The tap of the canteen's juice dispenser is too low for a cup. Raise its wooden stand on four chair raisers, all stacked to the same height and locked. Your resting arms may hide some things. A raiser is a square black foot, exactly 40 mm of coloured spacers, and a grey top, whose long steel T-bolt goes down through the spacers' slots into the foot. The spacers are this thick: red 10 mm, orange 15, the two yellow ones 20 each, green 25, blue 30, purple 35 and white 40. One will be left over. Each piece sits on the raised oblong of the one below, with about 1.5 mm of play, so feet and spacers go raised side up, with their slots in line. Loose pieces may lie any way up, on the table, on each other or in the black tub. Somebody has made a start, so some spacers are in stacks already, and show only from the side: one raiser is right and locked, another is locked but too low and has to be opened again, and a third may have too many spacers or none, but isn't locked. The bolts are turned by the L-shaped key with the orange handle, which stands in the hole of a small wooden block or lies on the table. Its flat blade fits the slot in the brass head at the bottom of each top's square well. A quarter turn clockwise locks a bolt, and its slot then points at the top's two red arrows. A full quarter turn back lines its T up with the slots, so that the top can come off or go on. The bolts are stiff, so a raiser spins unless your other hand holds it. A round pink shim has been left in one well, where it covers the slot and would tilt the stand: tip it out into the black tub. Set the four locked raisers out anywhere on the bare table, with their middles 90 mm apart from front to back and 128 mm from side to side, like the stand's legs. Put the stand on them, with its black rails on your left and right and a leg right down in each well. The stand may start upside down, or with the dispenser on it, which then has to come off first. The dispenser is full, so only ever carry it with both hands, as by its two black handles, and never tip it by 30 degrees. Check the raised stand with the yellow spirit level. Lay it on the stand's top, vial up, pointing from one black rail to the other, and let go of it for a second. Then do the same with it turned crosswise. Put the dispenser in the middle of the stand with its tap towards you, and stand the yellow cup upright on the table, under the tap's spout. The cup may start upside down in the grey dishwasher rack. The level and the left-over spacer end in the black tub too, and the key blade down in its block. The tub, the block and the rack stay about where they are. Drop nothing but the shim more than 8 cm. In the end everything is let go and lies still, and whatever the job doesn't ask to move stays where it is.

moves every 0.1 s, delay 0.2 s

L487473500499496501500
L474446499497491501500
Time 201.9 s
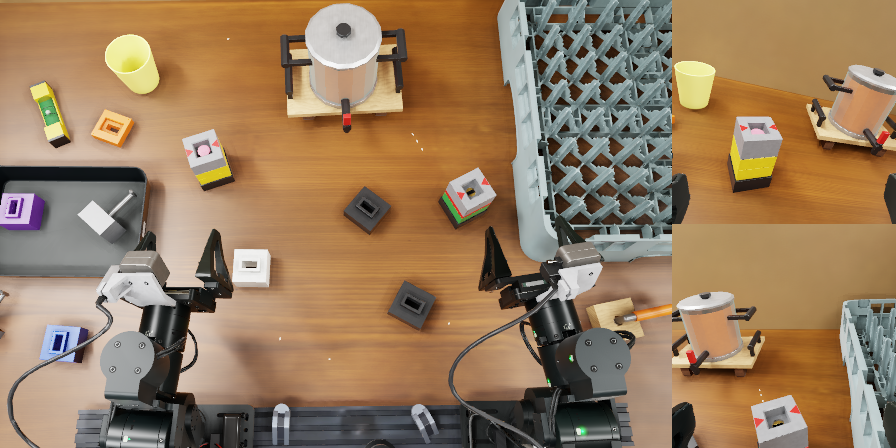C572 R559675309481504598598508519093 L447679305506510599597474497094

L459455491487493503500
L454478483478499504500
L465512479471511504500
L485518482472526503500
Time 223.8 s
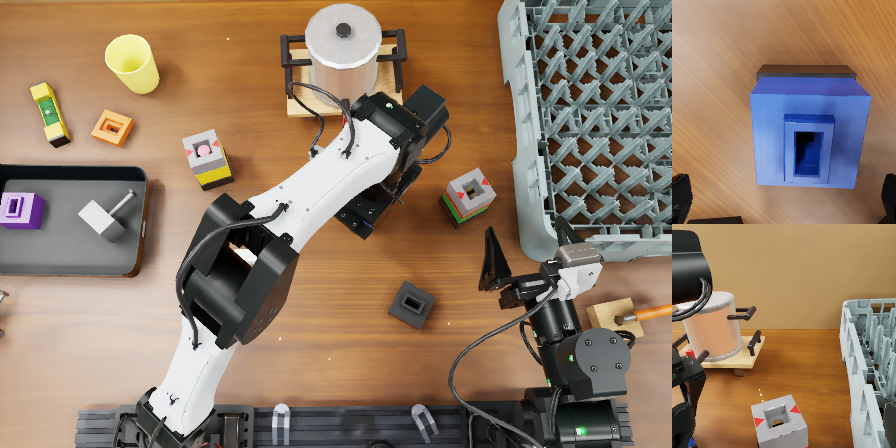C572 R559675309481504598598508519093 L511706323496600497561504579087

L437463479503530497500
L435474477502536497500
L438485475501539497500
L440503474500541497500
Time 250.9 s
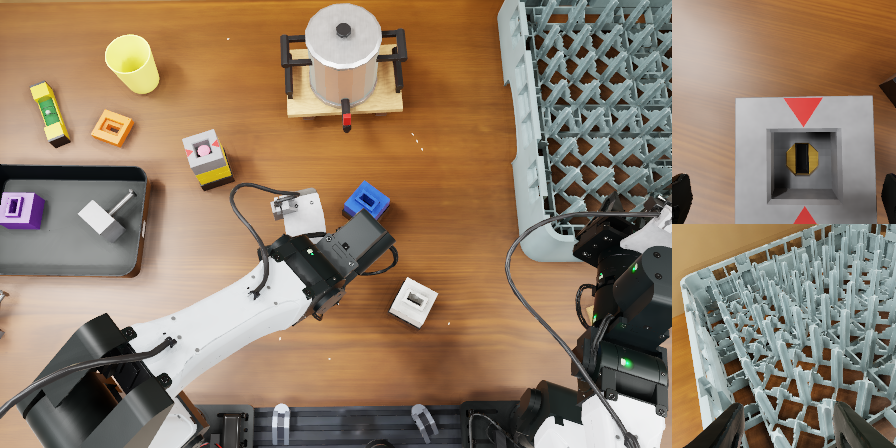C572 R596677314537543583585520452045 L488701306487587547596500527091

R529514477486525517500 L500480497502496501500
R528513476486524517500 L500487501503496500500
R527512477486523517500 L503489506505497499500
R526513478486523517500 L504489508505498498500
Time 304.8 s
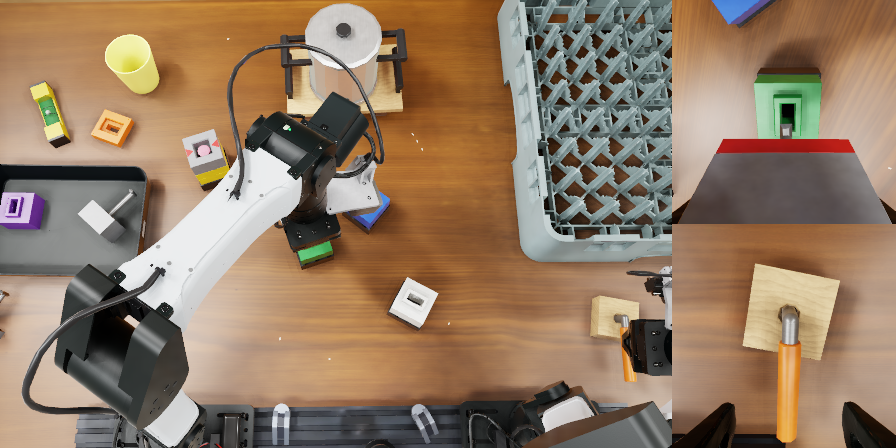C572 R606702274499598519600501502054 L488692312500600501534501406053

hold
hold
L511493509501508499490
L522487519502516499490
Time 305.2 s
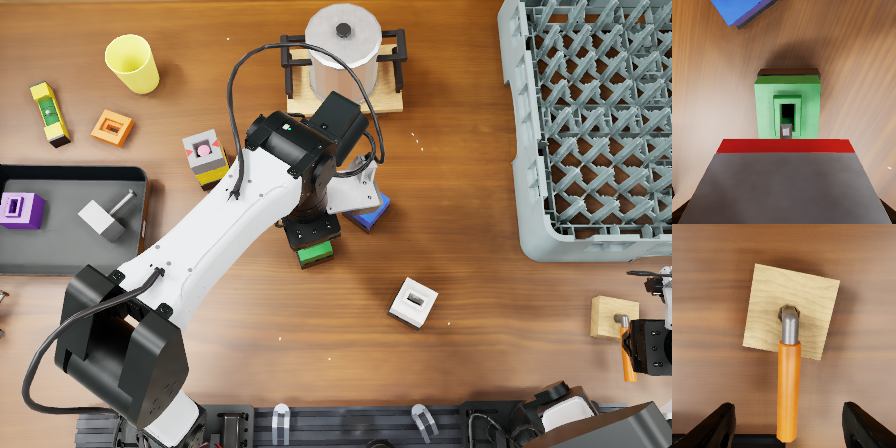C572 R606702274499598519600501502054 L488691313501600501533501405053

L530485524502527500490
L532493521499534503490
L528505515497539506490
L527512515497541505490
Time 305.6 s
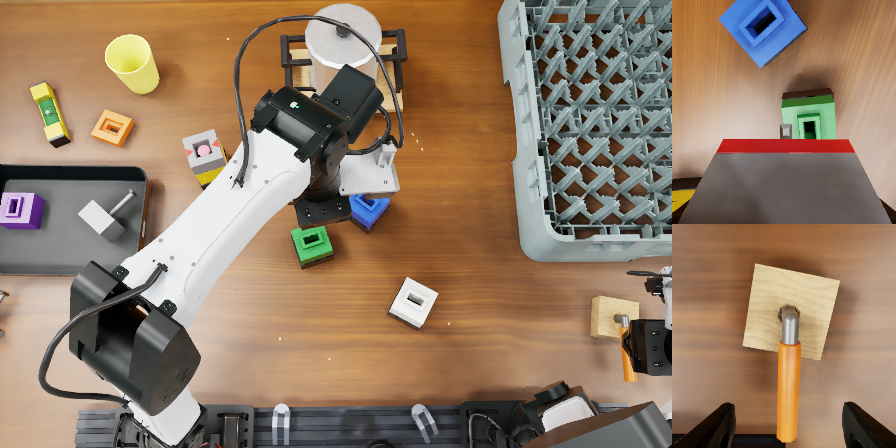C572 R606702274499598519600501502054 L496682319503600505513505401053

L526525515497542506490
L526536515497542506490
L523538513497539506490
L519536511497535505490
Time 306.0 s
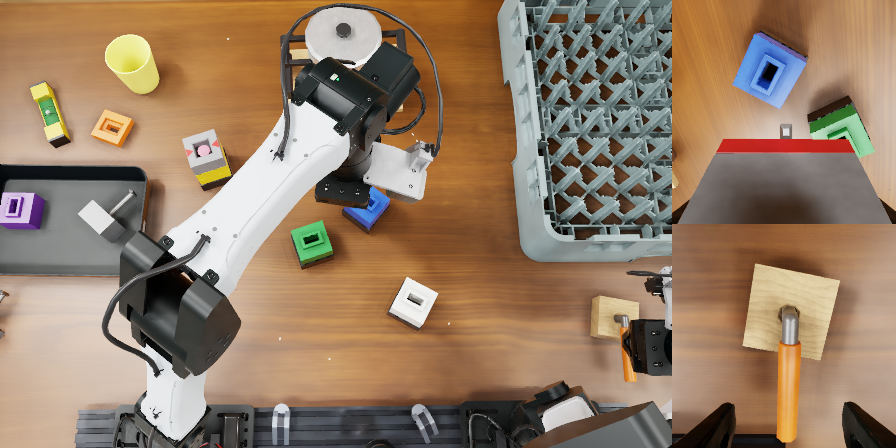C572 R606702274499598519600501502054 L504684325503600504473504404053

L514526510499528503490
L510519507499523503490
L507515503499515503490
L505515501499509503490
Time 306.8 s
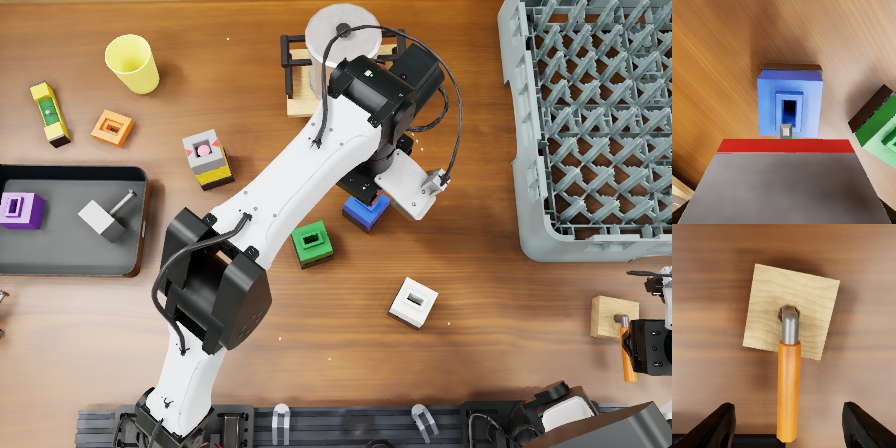C572 R606702274499598519600501502054 L510689329502600503440504420053

L501516499497500503490
L501510499
L500503500
hold
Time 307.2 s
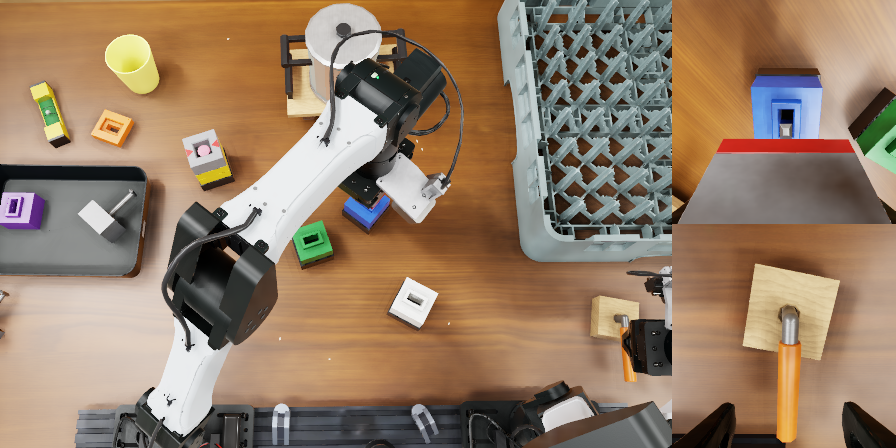C572 R606702274499598519600501502054 L510693328500600500439500421053

hold
L500504500501500499490
L502506500502501498490
L499506497
L497500494
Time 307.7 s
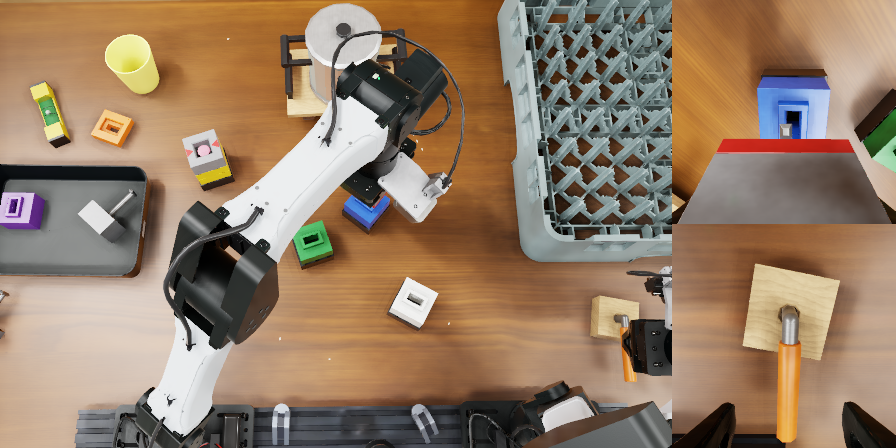C572 R606702274499598519600501502054 L511695330501600503439503421053

L498496496
L498495496
L498495496
L498495496
L498494497
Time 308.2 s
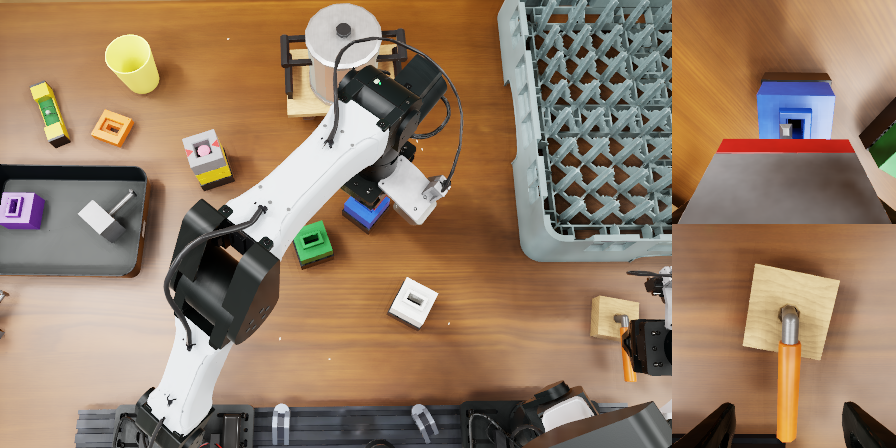C572 R606702274499598519600501502054 L511697329500600501439501421053

L499492498
L500492499
L500494500
L500497500
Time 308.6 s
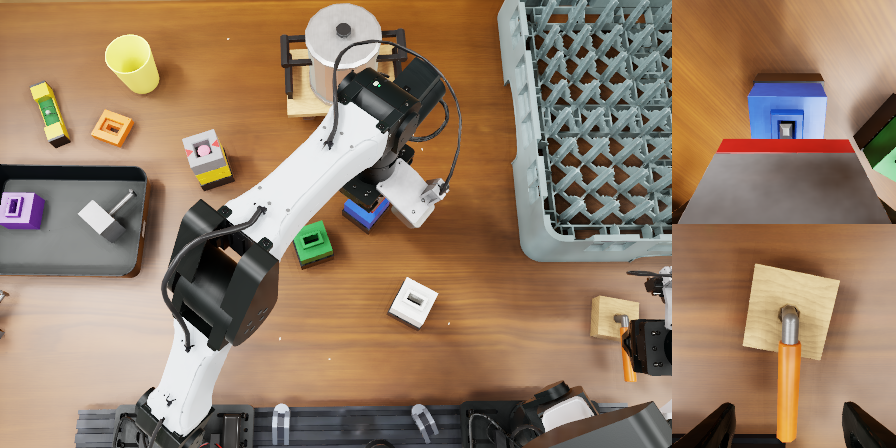C572 R606702274499598519600501502054 L510696328501600502439502421053

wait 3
L499501501
L497501502
L497501502
L497501502
L497501501
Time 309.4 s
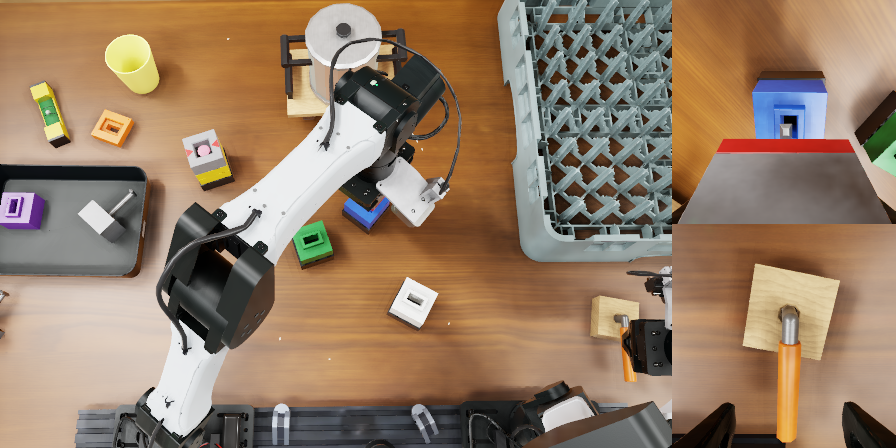C572 R606702274499598519600501502054 L510695328501600503438503422053

L498501501
hold
hold
hold
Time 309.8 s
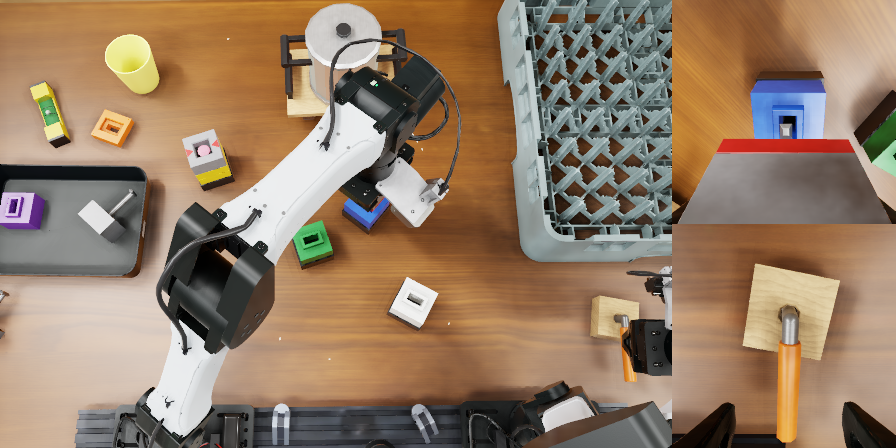C572 R606702274499598519600501502054 L510695328501600502438503422053

L499503501
L499505501499499500490
L498507501
L498508501498499501490
L498510501497499502490
L498512500497499502490
L499513501497499502490
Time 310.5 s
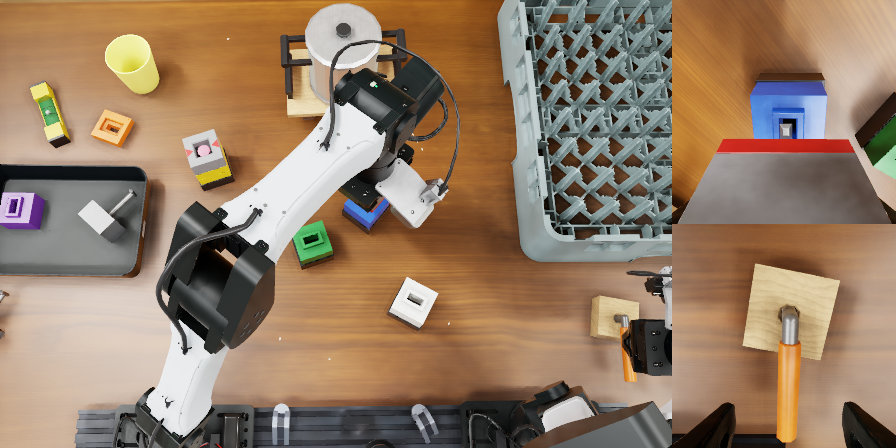C572 R606702274499598519600501502054 L510696328502600502438502422053

L499513501497499503490
L498513501497499503490
L499513502497499502490
L499513502497499502490
L499513501497499502490
L499513502497499502490
L500511502
L500505502
L501499502
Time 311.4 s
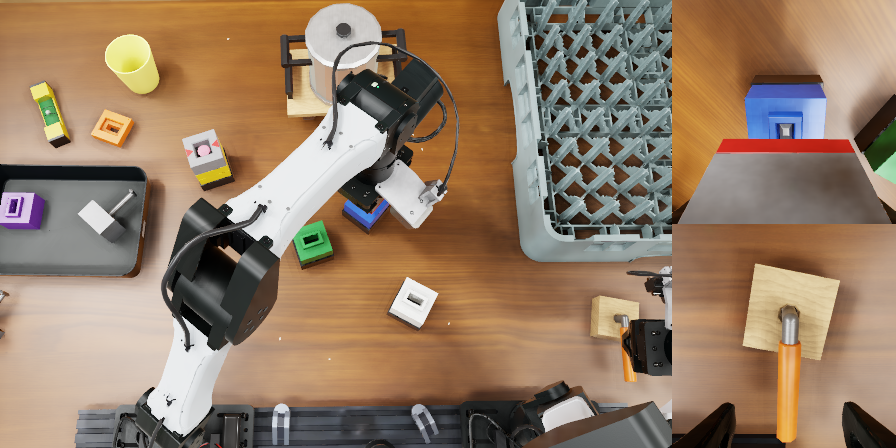C572 R606702274499598519600501502054 L510700328499600499438499421053

L502496502
L502497502
L501498501
hold
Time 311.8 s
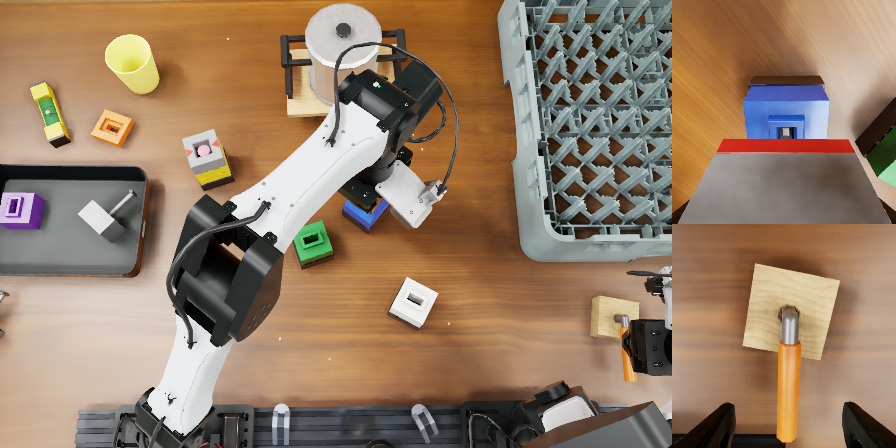C572 R606702274499598519600501502054 L510699329500600499438500421053

hold
L496506495500500501490
L493513491499500501490
L492521490
L494520492
L497515497
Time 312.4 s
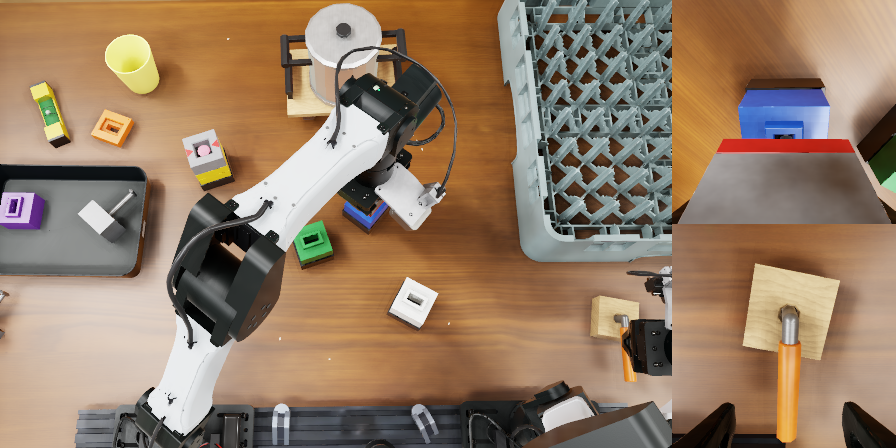C572 R606702274499598519600501502054 L509704328499600498438498421053

L499514499501500500490
L500512500
L499511500500500500490
L498510499
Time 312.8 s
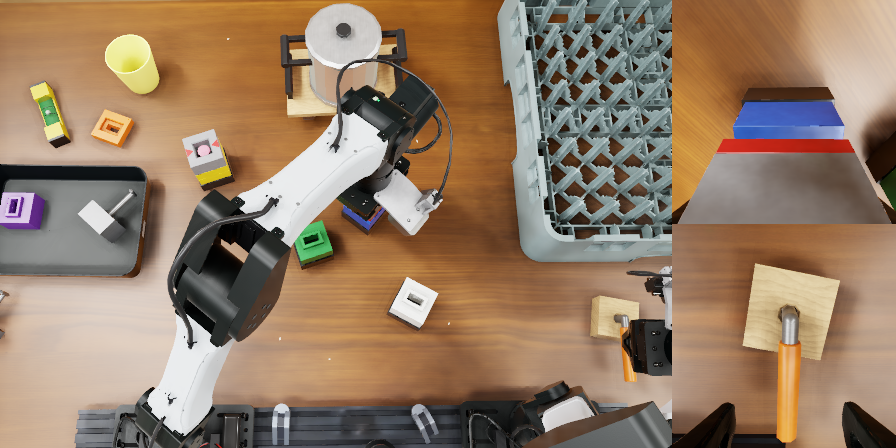C572 R606702274499598519600501502054 L510708329500600500438500421053

L498510499500500501490
L497510497
L497510496
L496510495
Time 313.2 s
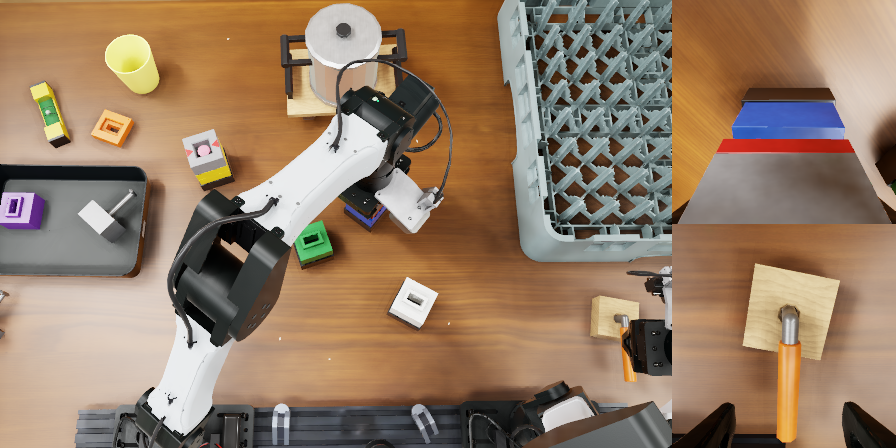C572 R606702274499598519600501502054 L511708330502600501438502421053

L496510495
L497508496
L497505497
L498503498
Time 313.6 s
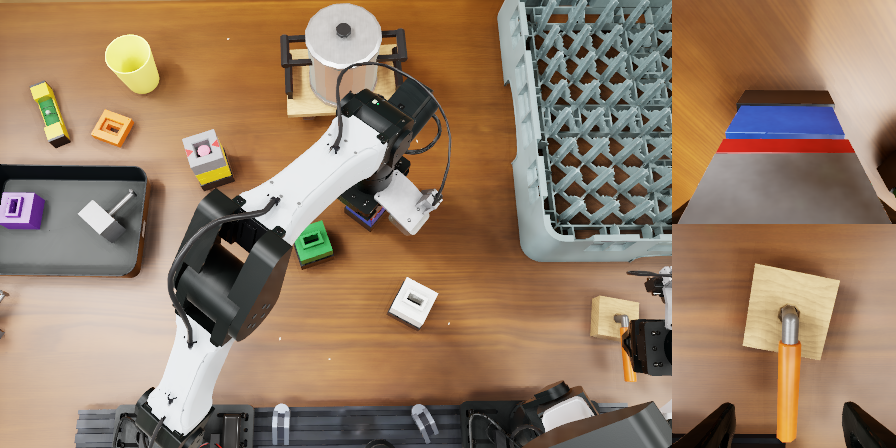C572 R606702274499598519600501502054 L510709329501600501438501421053

L499502499
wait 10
L500500503500495500490
L501498506500490500490
L504498510500483499490
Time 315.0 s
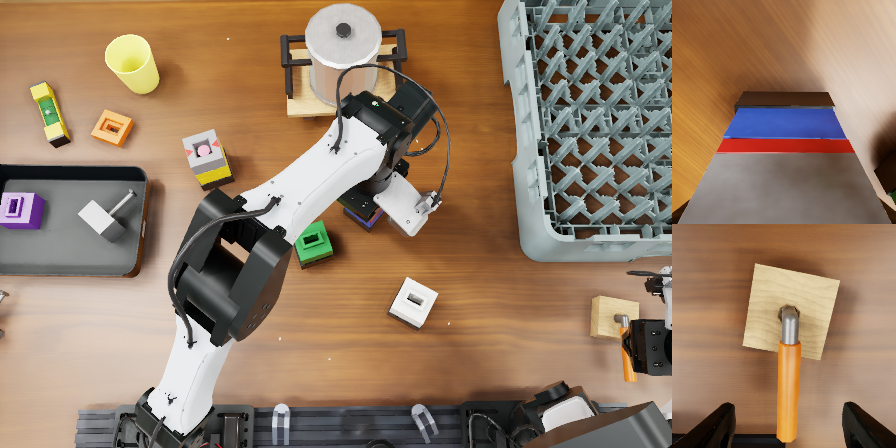C572 R606702274499598519600501502054 L510710329501600500439501421053

L505499514500477499490
L506498516501473498490
L505498518501470498490
L504498518501469498490
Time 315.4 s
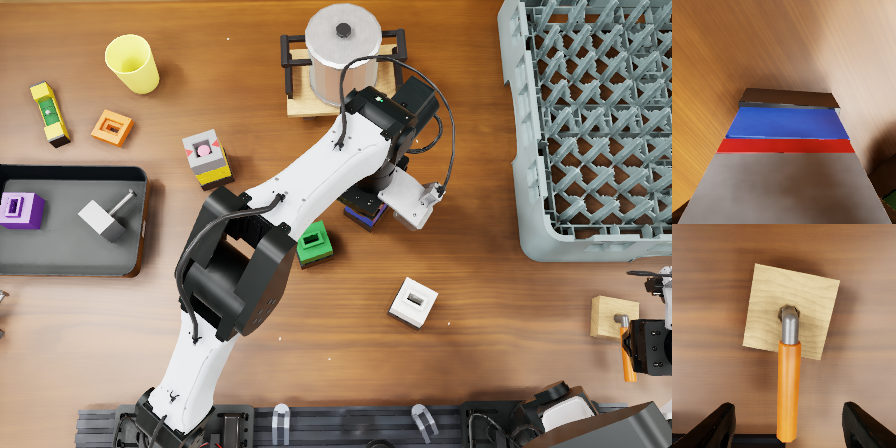C572 R606702274499598519600501502054 L511710330499600499454498411053

L503498519502468497490
L502498517502470498490
L500498516501471498490
L498499513501476499490
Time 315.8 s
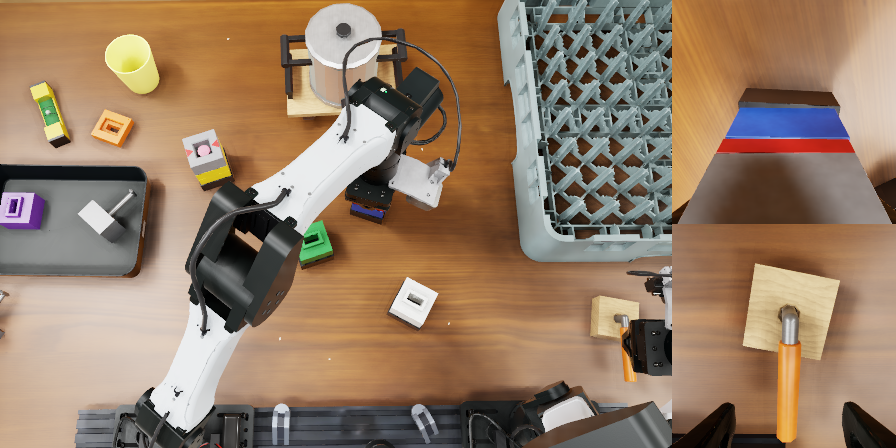C572 R606702274499598519600501502054 L512710333500600499480499402053

L497500511501480499490
L497500509500486499490
L497500508500492499490
L499500508501495499490
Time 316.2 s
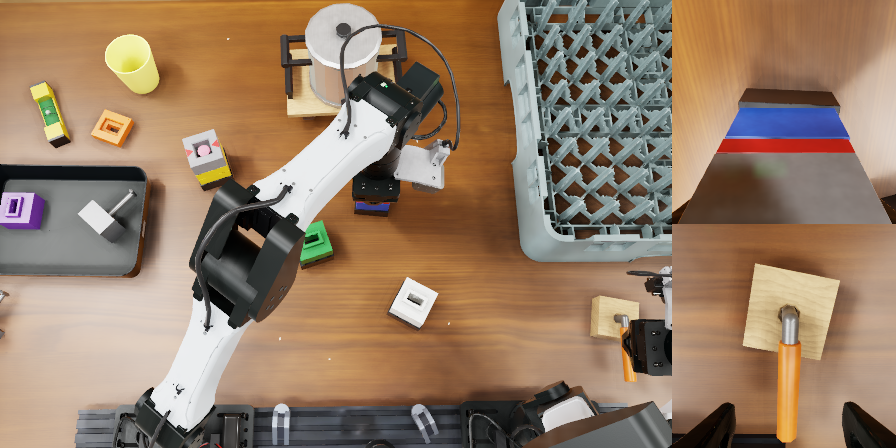C572 R606702274499598519600501502054 L512710334500600499500499400053

L499500507501497499490
L498500506
L498500506
L498500506
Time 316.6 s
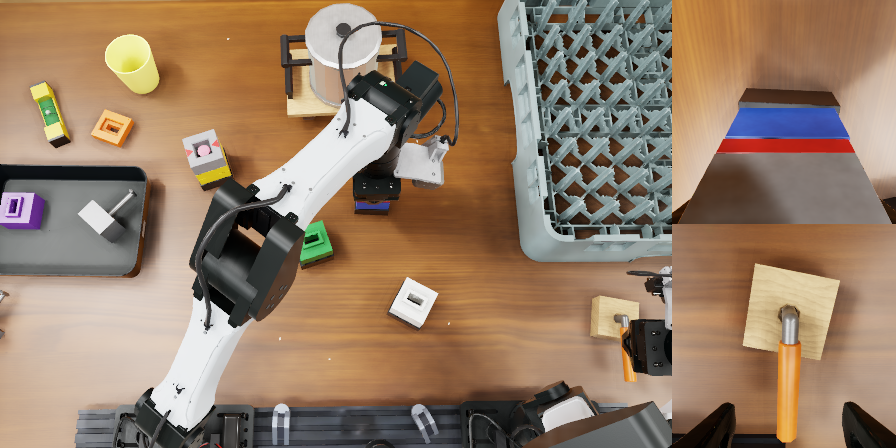C572 R606702274499598519600501502054 L512710335500600499502499400053

L498500505
L499500504
L500500503
hold
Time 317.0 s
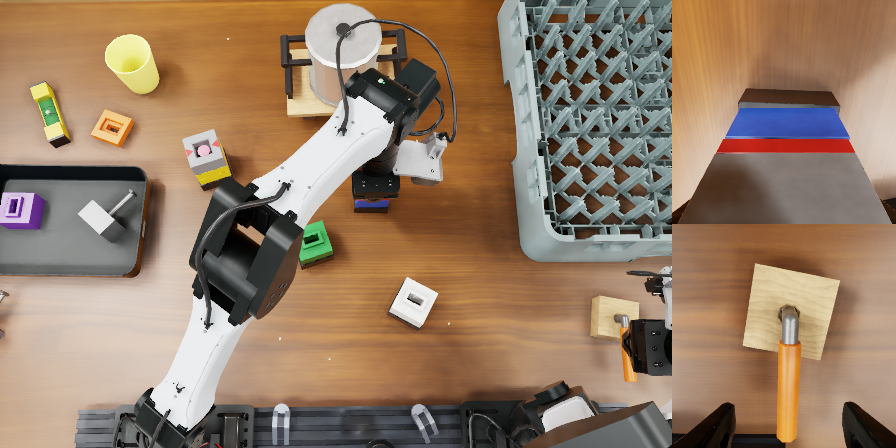C572 R606702274499598519600501502054 L512710336500600499504499400053

hold
hold
hold
L500500500500500500540
L500500500500500500540
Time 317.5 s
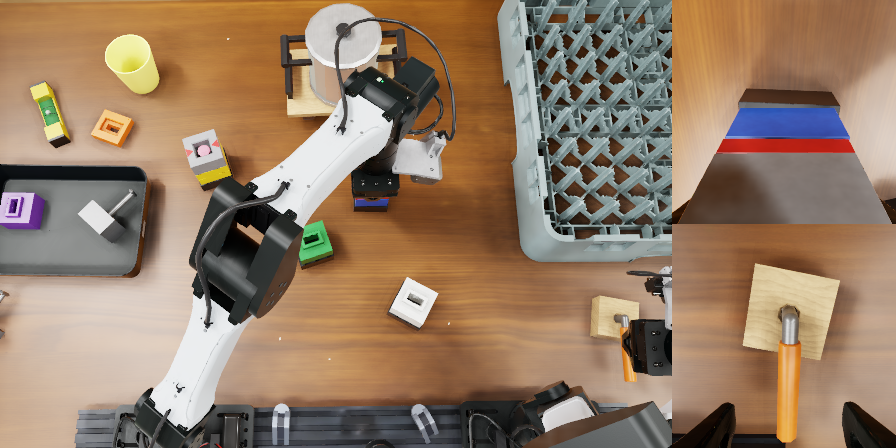C572 R606702274499598519600501502054 L511710336500600499504499400060

L501497500501500500524
L505491499
L506491498
L505491499
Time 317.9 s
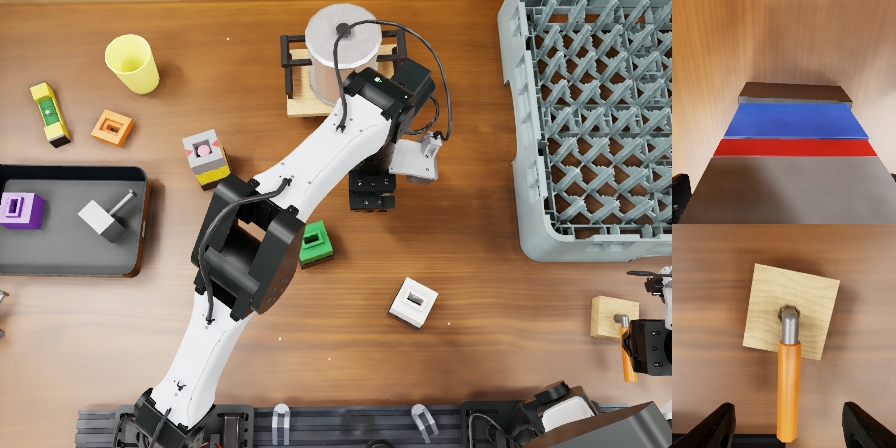C572 R606702274499598519600501502054 L510712337498600498505498400092

L507472504504501496500
L511454508506501495500
L510445507505501495500
L507448503504501496500
L499464492499501499500
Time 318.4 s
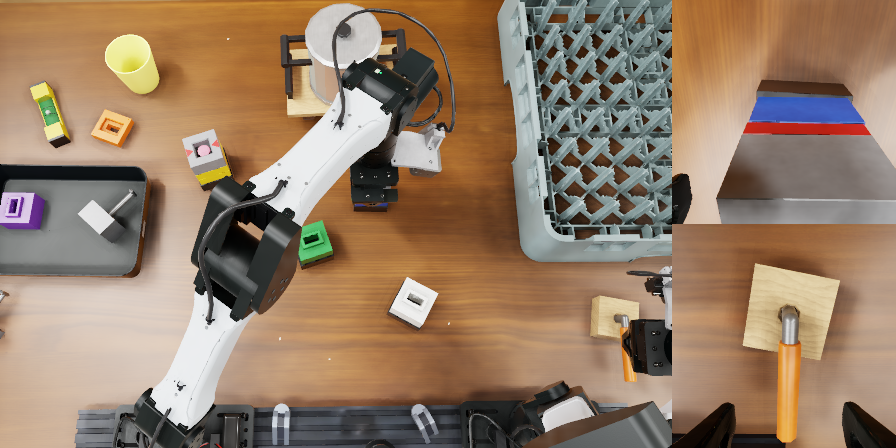C572 R606702274499598519600501502054 L511700339501600503505503400092

L493475484496500502500
L486484483499495499500
L483485487504489495500
L473486488503478494500
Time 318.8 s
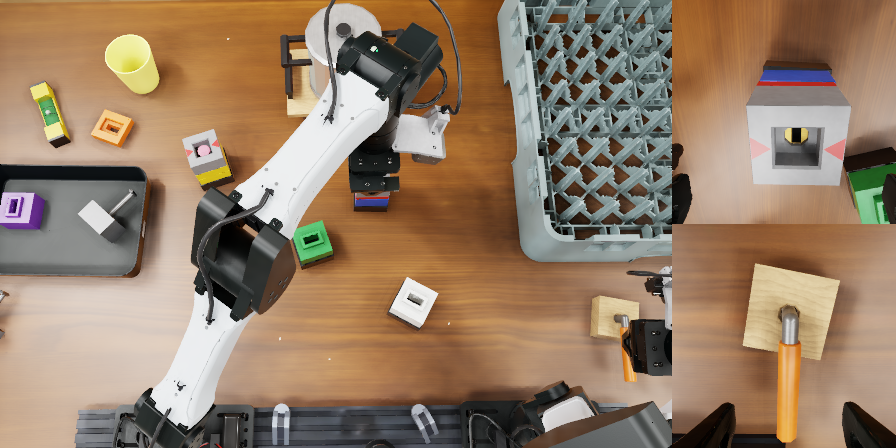C572 R606702274499598519600501502054 L509694336500600501507501400092

L466488491500469495500
L462495493498462495500
L463500492496459495500
L465500489495459494500
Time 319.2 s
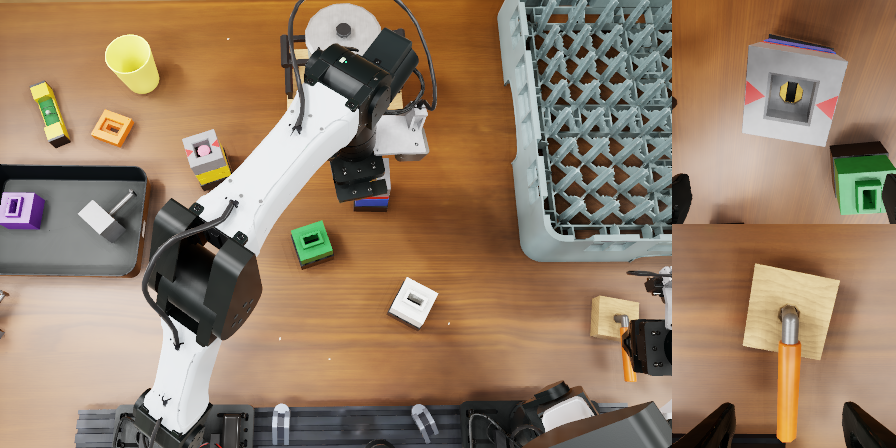C572 R606702274499598519600501502054 L501691335504600506530505405092

L467497489496459494500
L466496489496458494500
L467497489496458494500
L467498489496458493500
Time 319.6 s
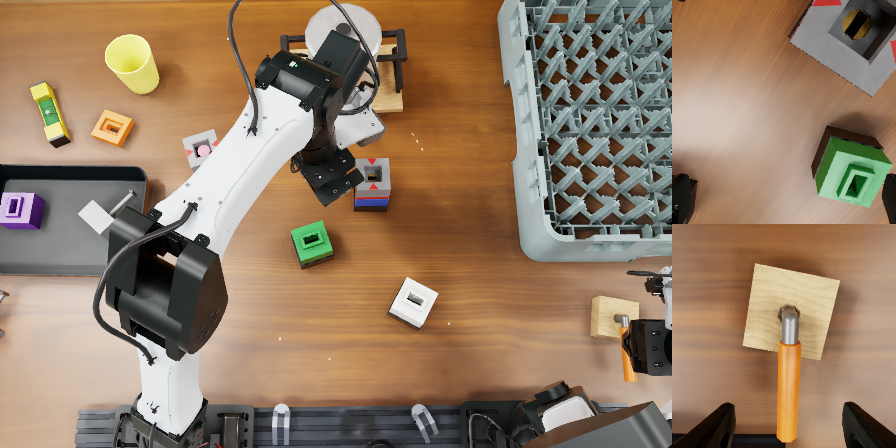C572 R606702274499598519600501502054 L488692333505600505570500428092

L467498489496458493500
L467498488496459494500
L467498488496459494500
L467499488496459494500
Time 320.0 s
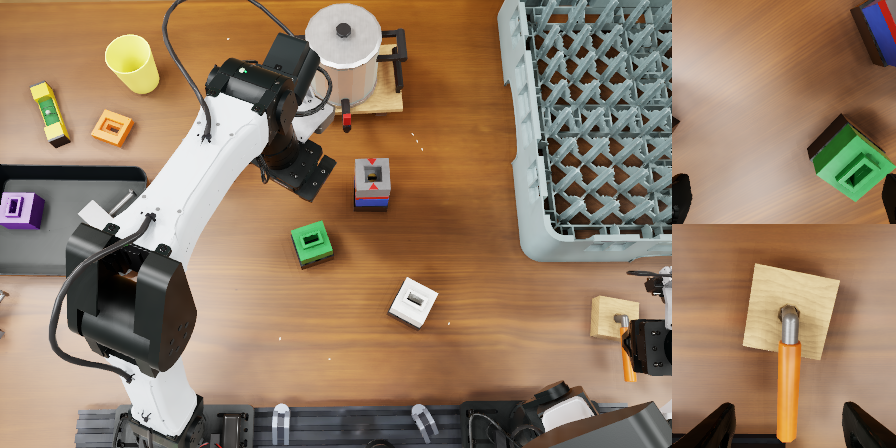C572 R606702274499598519600501502054 L477692331507600506591496458092

L466499489496459493500
L471500491496460493500
L476500493496461493500
L487500494497473495500
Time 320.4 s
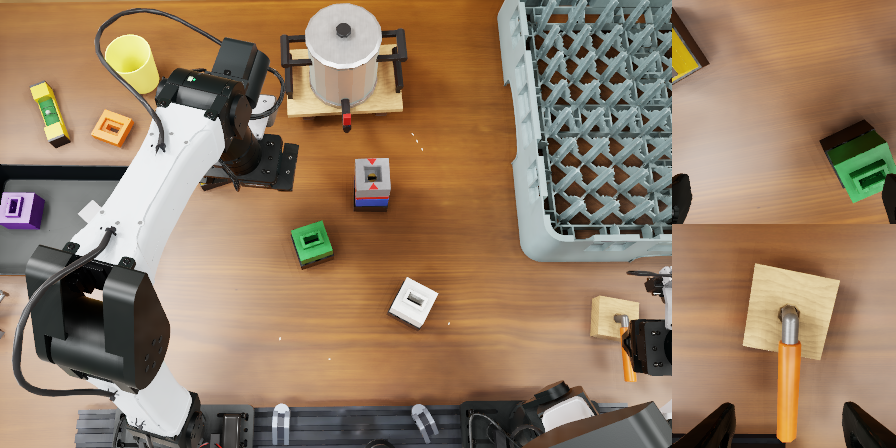C572 R606702274499598519600501502054 L466692329509599507600491498092

L495500493497484496500
L499500493498493497500
L500500493498496498500
L499500493499497498500
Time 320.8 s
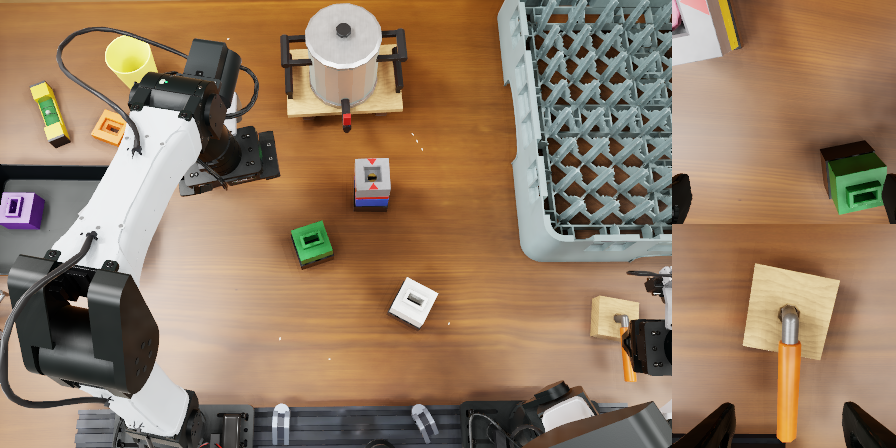C572 R606702274499598519600501502054 L463692329511599507597488520092

L499500493
L499499494
L499499497
hold
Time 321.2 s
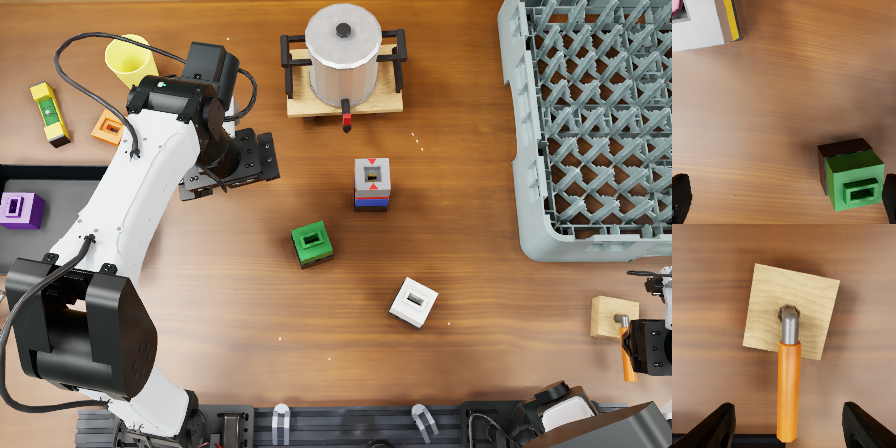C572 R606702274499598519600501502054 L463692328512599507597487522092

hold
hold
hold
hold
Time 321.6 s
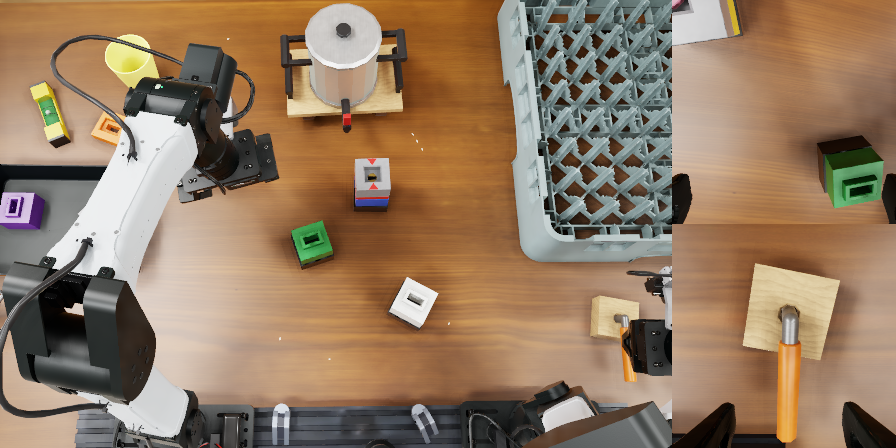C572 R606702274499598519600501502054 L463692327512599507596486522092

L484500497499488499500
L469500494497475498500
L461499494497465497500
L464499495497462496500
L468500495496462495500
L469501496496462494500
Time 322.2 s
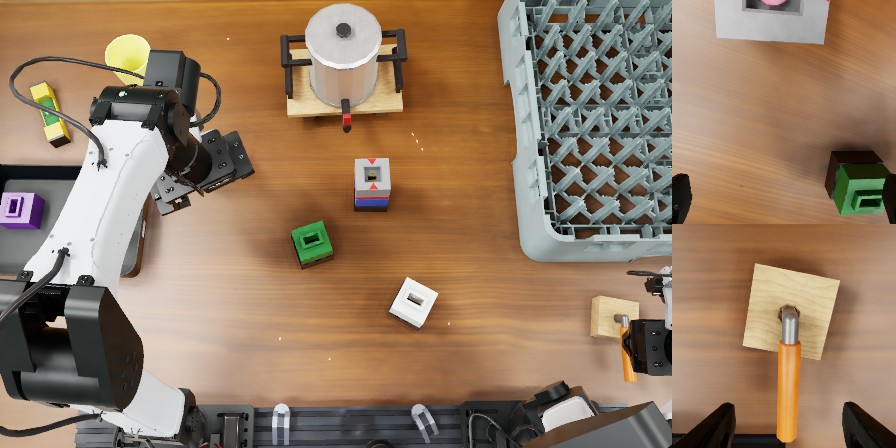C572 R606702274499598519600501502054 L450691325513599509582485555092

L469501496496461494500
L470501495496461494500
L469500496496461494500
L469501496496461494500
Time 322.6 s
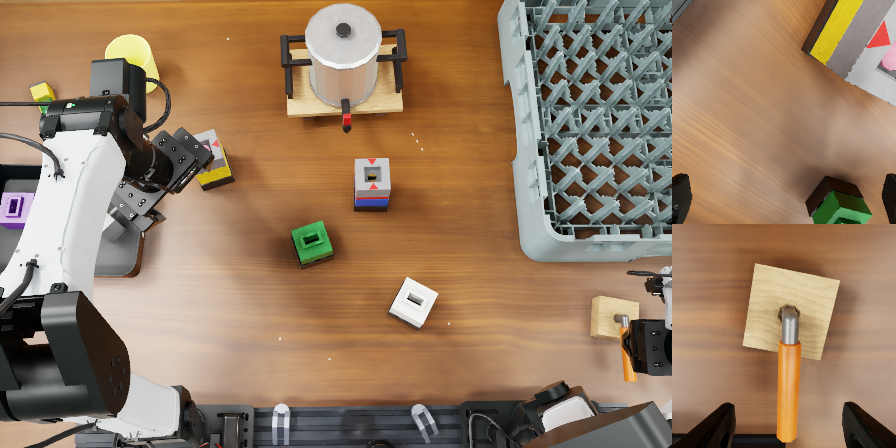C572 R606702274499598519600501502054 L438691323514598510553484583092

L468501496496461494500
L469501496496462493500
L469501495496462493500
L469501495496462493500
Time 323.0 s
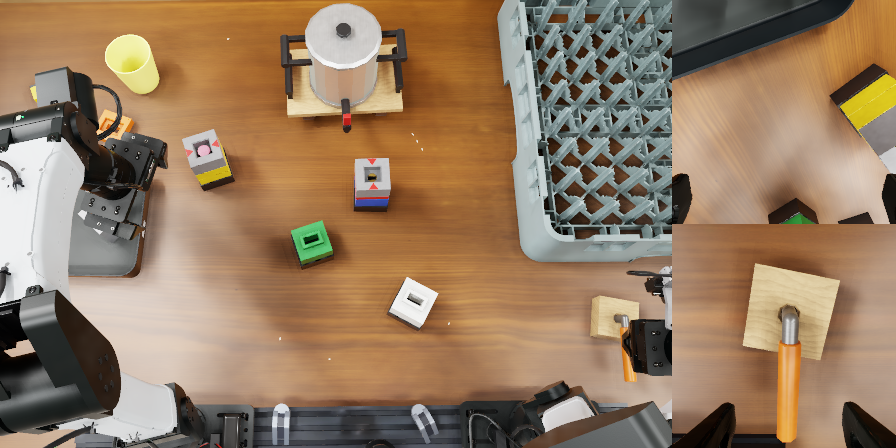C572 R606702274499598519600501502054 L428691321515598513519485597092

L469501495495462493500
L469501496495462493500
L468501498496461492500
L467502500496461492500
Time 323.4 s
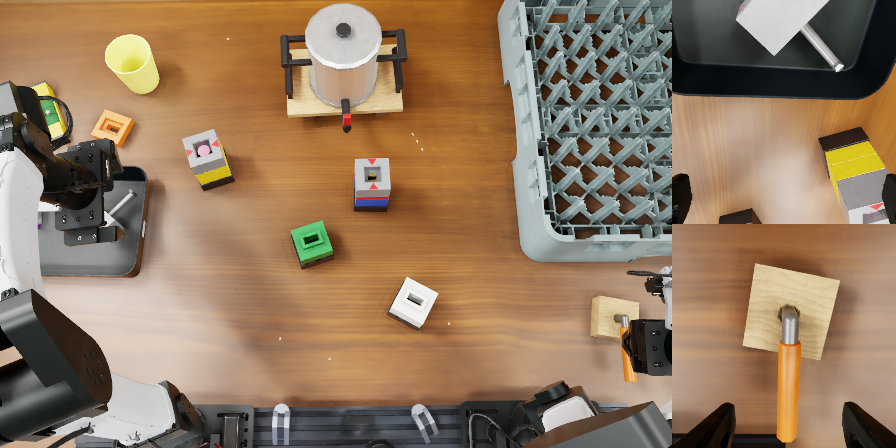C572 R606702274499598519600501502054 L416691318515597516474488596092

L468506498494461491500
L470511497493462490500
L476523497493467490500
L481534499494471491500
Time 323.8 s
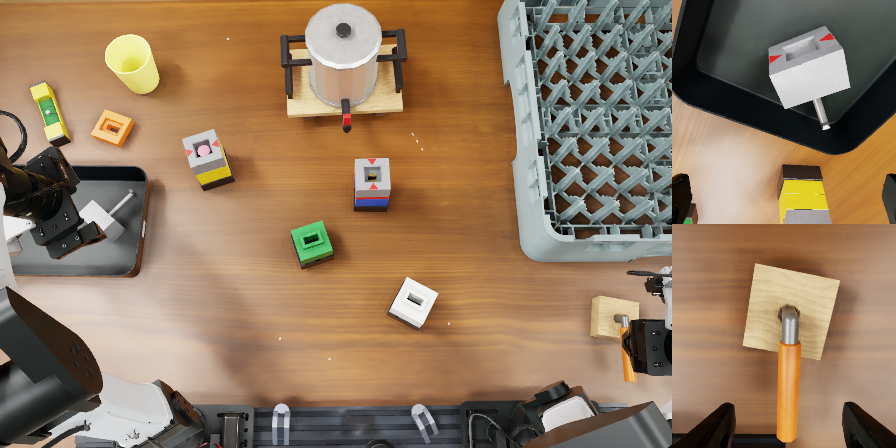C572 R606702274499598519600501502054 L407692316516597518441494581092

L488533505498481495500
L496530505498489496500
L500520504498495497500
L502514501497498497500
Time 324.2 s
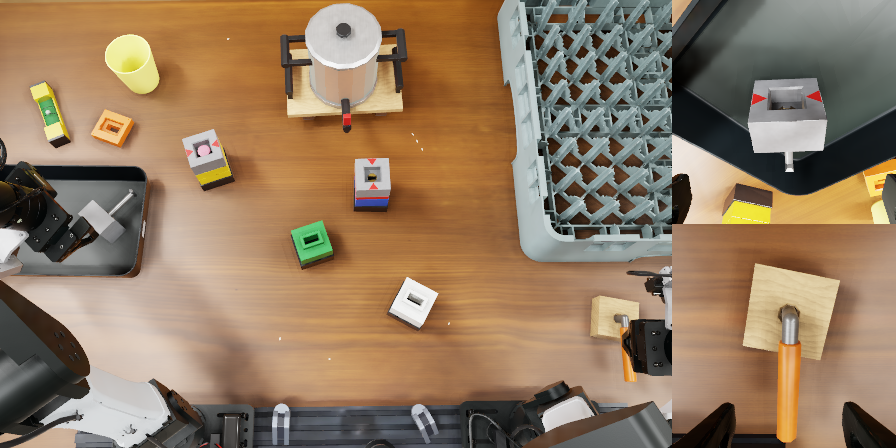C572 R606702274499598519600501502054 L400699317514596523423495564092

L503513499496499497500
L503512499497499497500
L503512499497500497500
L503512499497500497500
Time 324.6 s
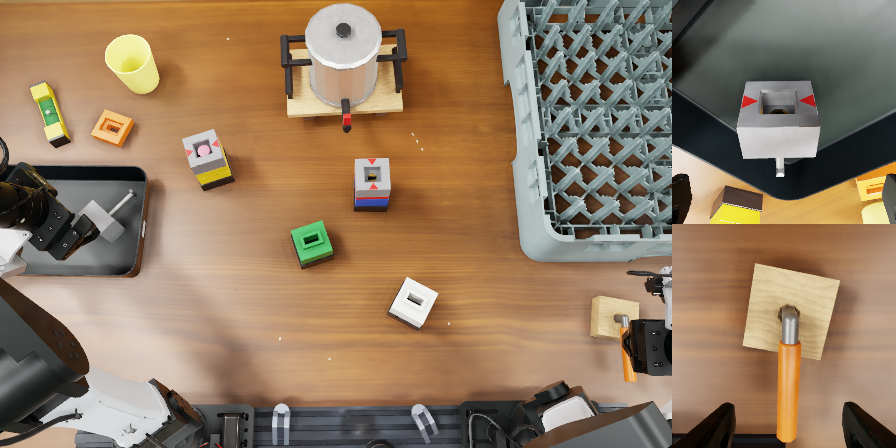C572 R606702274499598519600501502054 L400700317513596524422495563092

L502510499497500498500
L501505500
L501502500
hold
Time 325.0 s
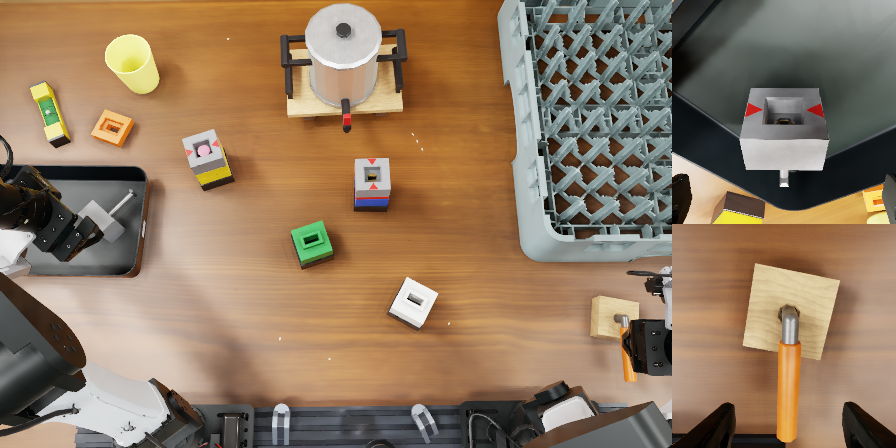C572 R606702274499598519600501502054 L401702317516596521422499563092

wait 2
L507517498498501499500
L514534495496502497500
L515541497495501497500
L512538502496501499500
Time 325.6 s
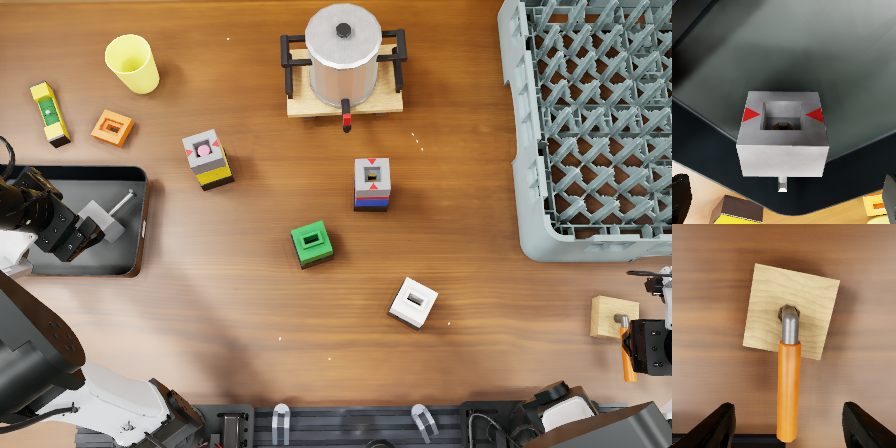C572 R606702274499598519600501502054 L401707317516597521422500563092

L505525509500501501500
L502517509501500502500
L500509508
L500505506501500502500
